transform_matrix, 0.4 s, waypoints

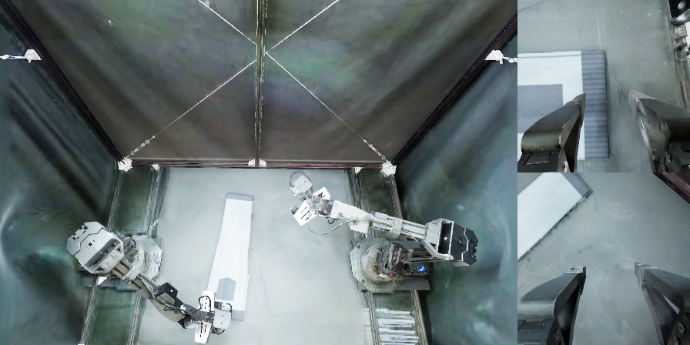R 171 -141 201, 40 42 -82, 70 -72 -3, 46. L -193 113 62, -4 -54 -84, -99 10 -2, 42. Camera -225 13 1247, 45 -1 -89, 1 -100 2
right matrix: 0.596 0.698 0.398 0.171 0.560 -0.716 0.418 -0.141 0.576 -0.026 -0.817 0.201; gripper: 0.046
left matrix: -0.098 -0.994 -0.039 -0.193 -0.833 0.103 -0.543 0.113 0.544 -0.021 -0.839 0.062; gripper: 0.042

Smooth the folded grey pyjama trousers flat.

right matrix: 0.601 0.696 0.393 0.172 0.565 -0.717 0.407 -0.140 0.565 -0.023 -0.825 0.195; gripper: 0.047
left matrix: -0.102 -0.994 -0.038 -0.193 -0.832 0.107 -0.545 0.112 0.546 -0.024 -0.838 0.063; gripper: 0.041
